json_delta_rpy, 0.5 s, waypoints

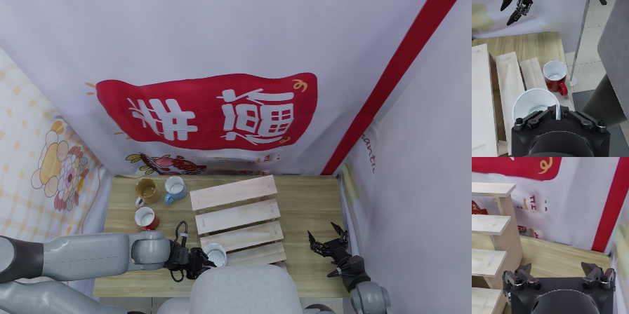R 302 -329 215, 79 22 -57, 27 -96 1, 89. L 180 39 269, -9 -55 -83, -98 18 -1, 8. Camera 62 -28 1397, 41 -2 -91, -5 -100 -1

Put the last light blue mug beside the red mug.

{"left": {"position": {"x": 43.0, "y": 105.7, "z": -9.7}, "rotation": {"roll": 0.1, "pitch": 0.2, "yaw": 11.2}, "grip": 0.00}}
